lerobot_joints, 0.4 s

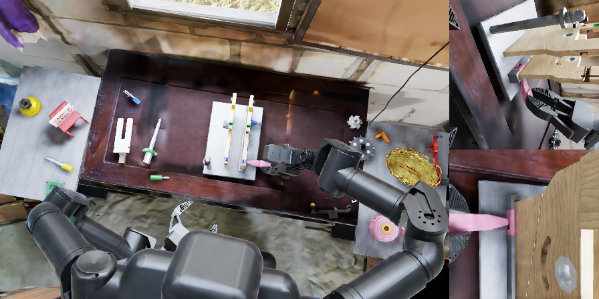R joints 101 -129 -67 -105 -40 23 30, 380 -108 47, -1 50 -86, 100 3 0, 20. L joints 138 132 47 -113 27 -28 72, 200 59 64, 80 -48 -36, -52 -85 -1, 94. Camera 148 -8 1376, 19 3 -98, 16 -99 0
{"right_j1.pos": 101.2, "right_j2.pos": -129.1, "right_j3.pos": -67.3, "right_j4.pos": -104.7, "right_j5.pos": -39.9, "right_j6.pos": 22.9, "right_j7.pos": 29.6, "right_grip.pos": 21, "left_j1.pos": 138.0, "left_j2.pos": 132.1, "left_j3.pos": 46.7, "left_j4.pos": -113.4, "left_j5.pos": 26.8, "left_j6.pos": -28.5, "left_j7.pos": 72.1, "left_grip.pos": 100}

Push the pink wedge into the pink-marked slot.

{"right_j1.pos": 101.4, "right_j2.pos": -130.1, "right_j3.pos": -67.7, "right_j4.pos": -104.8, "right_j5.pos": -40.5, "right_j6.pos": 23.9, "right_j7.pos": 28.9, "right_grip.pos": 0, "left_j1.pos": 138.0, "left_j2.pos": 132.0, "left_j3.pos": 46.7, "left_j4.pos": -113.4, "left_j5.pos": 26.8, "left_j6.pos": -28.5, "left_j7.pos": 72.1, "left_grip.pos": 100}
